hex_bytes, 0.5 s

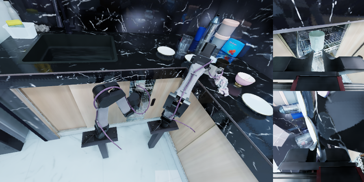R 432 377 667, 49 50 72, -29 87 -40, 7. L 93 603 616, 17 -16 97, 99 1 -17, 33. Camera 416, 8 72 69, 99 -11 0

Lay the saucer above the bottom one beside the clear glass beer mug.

80782E81E800800800FFF8008008008008008009B7
